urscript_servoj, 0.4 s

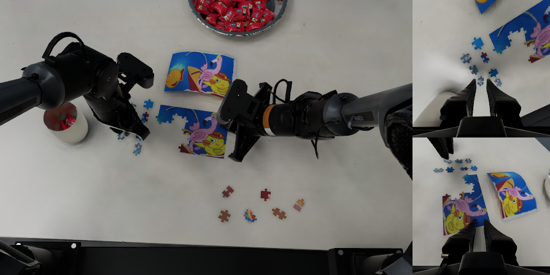R joints 28 113 -40 -61 -26 23, 295 -45 20, 29 55 -78, 92 -38 8, 16. L joints -22 100 -55 2 48 8, 277 169 33, -3 -5 -100, -60 -80 5, 22. Camera -1 -4 704, 36 1 -93, 2 -100 0
servoj([0.4886, 1.9748, -0.7042, -1.0675, -0.4465, 0.4033]) # right
rq_move(213) # right
servoj([-0.3915, 1.7514, -0.9570, 0.0378, 0.8315, 0.1450]) # left
rq_move(200) # left

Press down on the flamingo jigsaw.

servoj([0.6807, 1.8378, -0.7911, -0.8922, -0.0127, -0.0647]) # right
rq_move(168) # right
servoj([-0.2178, 1.9916, -1.2793, -0.4520, 1.0607, -0.0938]) # left
rq_move(255) # left
